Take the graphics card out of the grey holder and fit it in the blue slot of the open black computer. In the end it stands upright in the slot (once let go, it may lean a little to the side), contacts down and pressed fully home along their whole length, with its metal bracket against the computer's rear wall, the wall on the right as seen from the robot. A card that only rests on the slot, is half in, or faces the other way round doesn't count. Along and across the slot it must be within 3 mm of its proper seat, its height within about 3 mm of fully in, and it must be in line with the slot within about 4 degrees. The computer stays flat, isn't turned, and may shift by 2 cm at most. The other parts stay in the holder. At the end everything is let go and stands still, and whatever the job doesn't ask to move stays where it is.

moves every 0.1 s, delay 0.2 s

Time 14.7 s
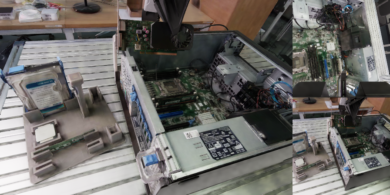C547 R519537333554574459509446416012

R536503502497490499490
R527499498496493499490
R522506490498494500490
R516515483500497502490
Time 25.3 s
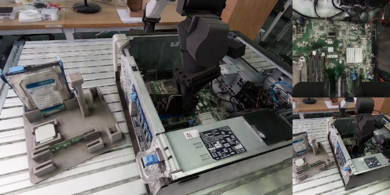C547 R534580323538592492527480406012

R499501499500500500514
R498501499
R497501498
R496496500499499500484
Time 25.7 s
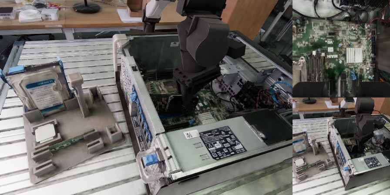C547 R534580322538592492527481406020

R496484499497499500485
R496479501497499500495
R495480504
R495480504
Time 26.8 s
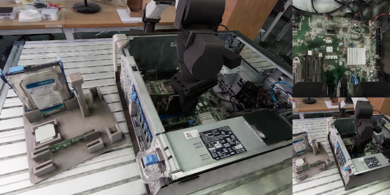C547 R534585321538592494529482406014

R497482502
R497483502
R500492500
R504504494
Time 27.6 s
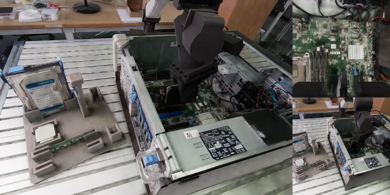C547 R531577324537593492528481406014

R503512496
R502511498
R502508501
R502503502
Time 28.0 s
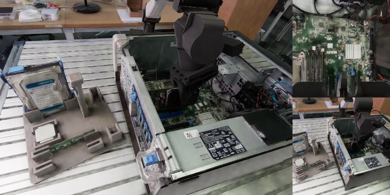C547 R532579322537592490528479406014

R501499502
R501498502
R501498502
R501498502
R501498502
R500498502
R500498501
R500498501
R500497501
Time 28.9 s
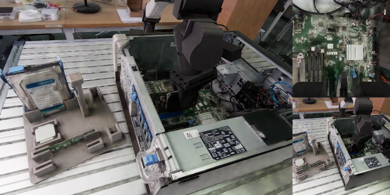C547 R532581322537592492528480406014

R500497501
R500497501500500500486
R500498501500500500486
R500498501500500500487
R500498501500500500487
R500498501500500500487
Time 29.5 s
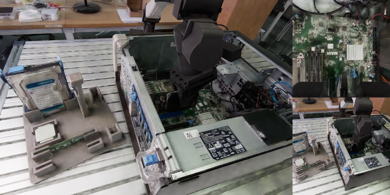C547 R532581322537592492528481406013

R501499500500501501490
R501500499499501503490
R502501498498501504490
R502502497498501505490
R500500496497501504490
R498495493496501503490
R497495493496501502490
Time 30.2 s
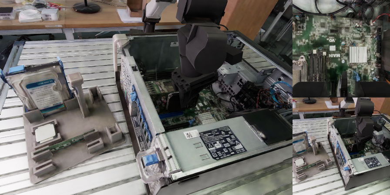C547 R533583323535594494528483406013

R497494493496501501490
R497494493496501501490
R498494494497500500490
R498495496
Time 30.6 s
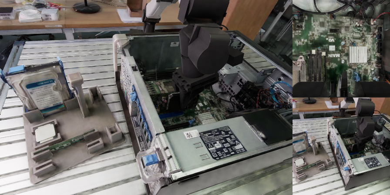C547 R533583322533594493528483406013

R499495498
R500495498
R500495498
R500496498
R501497499
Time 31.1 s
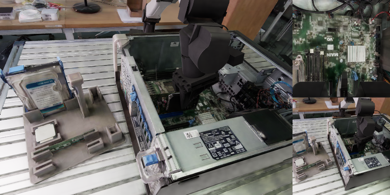C547 R533583322533594492528482406013

hold
hold
hold
hold
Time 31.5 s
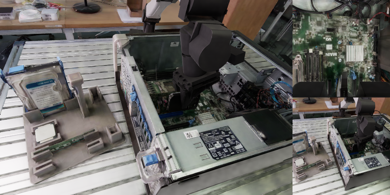C547 R533582321533594491528481406013

R499502500
R497503500
R498505500
R498507501501500500490
R499508501
R499510501502500501490
R498510502
R498510502
R498510502
R498510502
R498510502
R498510502
R498510502
R499510502
R499509502
R499509502
R500508501
R500507501
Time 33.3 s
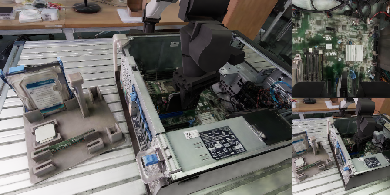C547 R533582321532594490528481406013

R500506500
R500506500
R500506500
R500504500
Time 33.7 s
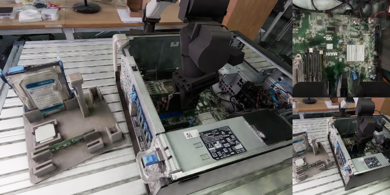C547 R533583321532594491528481406013

hold
hold
hold
R500501500
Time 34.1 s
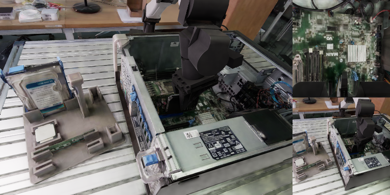C547 R533584321532594492529482406013

R500502500
R499503500501500500490
R499504500
R499504500
R499505500
R500505499
R500505499
R499505499
R500502500
R500502501
R500502501
R500502501
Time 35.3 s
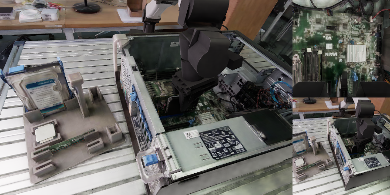C547 R533585321532594492529482406013

R500502501
R500502501
R500502500
R500502501
R500502501
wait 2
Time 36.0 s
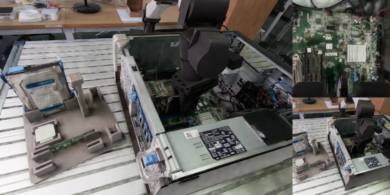C547 R533585321532594492529482406013

hold
R499503501
R498504501502500500490
R498504501
R498504501
R498504501
R498504501
R498504501501500501518
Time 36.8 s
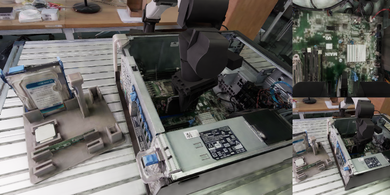C547 R533585321533594493528483406013

R498504501501500501518
R498503501501500501518
R499499500
R500492499
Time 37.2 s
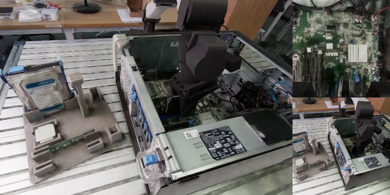C547 R533586321533594493528484406031

R500493499
R500490498497500499500
R501488496496500498500
R501486495495499497500
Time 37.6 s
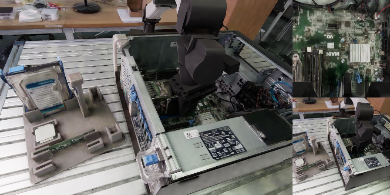C547 R532588321532595495528485405032

R502483494495499496500
R502481492494499495500
R503479491493499494500
R505476491492499493500
R507474490491499493500
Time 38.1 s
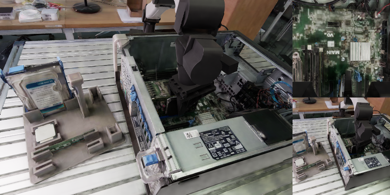C547 R531588321532594495529485405032

R507475491492499494500
R507475493493499495500
R507475494493499495500
R506475494493500496500
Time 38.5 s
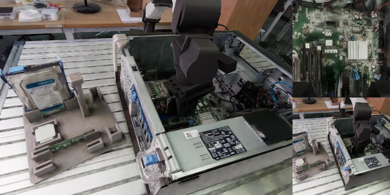C547 R531587320535593493528482406032

R506476494493500496500
R505476494494500496500
R505478495494500496500
R504485496496500497500
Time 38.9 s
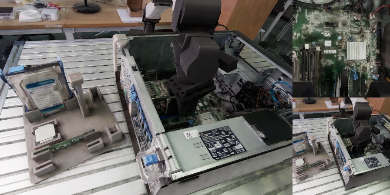C547 R532586319536593492528480406032

R502493498
hold
R500506501
R499507502
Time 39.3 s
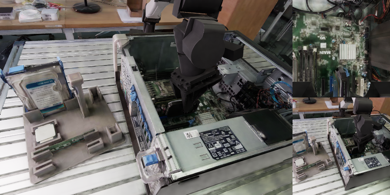C547 R533580318539591486528474408032

R499506502
R499506502
R499506502
R499506502
R499505502
R499505502
R499505502
R499505502502500501491
R499504503501500501491
R499503502501500501491
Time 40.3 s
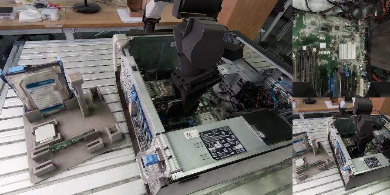C547 R533580318539591486528474408029

R499503501500500501494
R500503501501500501494
R500503500500500501495
R500503499
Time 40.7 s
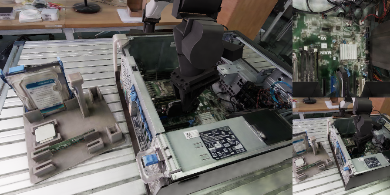C547 R533580319539591487527475407021

R501503498
R500502498
R498503498500499501506
R496503497
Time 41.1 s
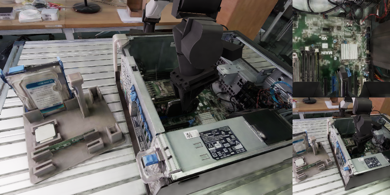C547 R532580319539591487527476407020

R496502497
R496502497
R496502497
R496503497
R496503496
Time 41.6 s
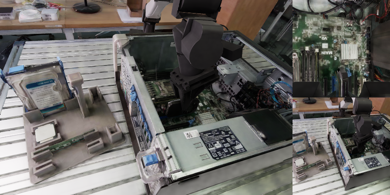C547 R532580319539591488527476407020

R496502496
R496502496
R497502496
R497502496
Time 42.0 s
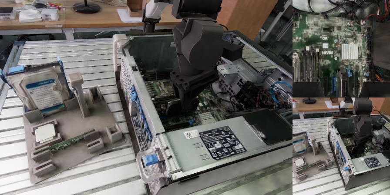C547 R532580319539591489527477407020

R497502496
R497502496
R498502496
R498502496
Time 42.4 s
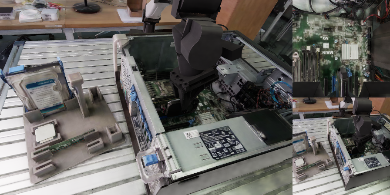C547 R532580319540591489528477407020

R498502496
R498502496
R498502496
R498502496
R498502496
R496502496
R495501496
R494501495
R493501495
R495500495
R497497495
R497497495497501500500
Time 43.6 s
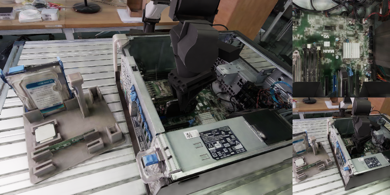C547 R531581319540591490529478407019

R496497495497501500500
R497497495497501500500
R497498495
R497498495
R497498495
R497498495497501501500
R497497495497501501500
R497498495497501501500
R497498495
R497498495497501501500
R497497495497501501517
R497497495497501501517
R498497498498502500510
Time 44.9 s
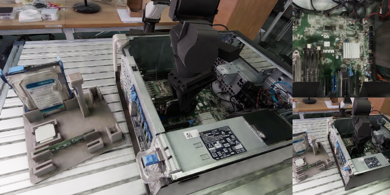C547 R531581319539591490529477407022

R504494505
R509491508502500497500
R508486507
R508486506
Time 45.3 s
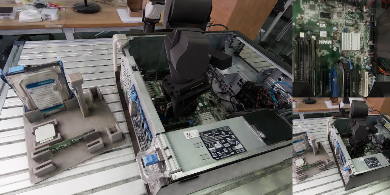C547 R527584316537592487528475407036

R510486506
R511486504
R509486502
R506488501
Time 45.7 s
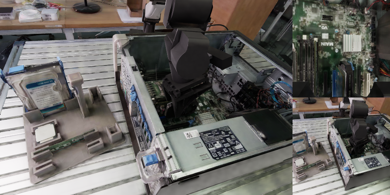C547 R528584317537592488528477407036

R503489500
R501490500
R502490500
R502490500
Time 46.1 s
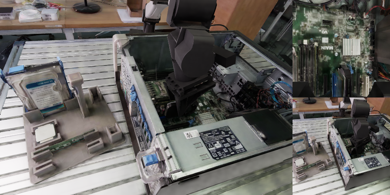C547 R530584318538592489528477407036

R501491500
R501494500
R501498500
hold
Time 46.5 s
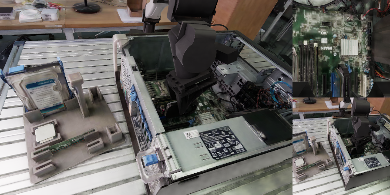C547 R530581318539591487528475407036

R500502500
R500502500
R500503500
R500503500
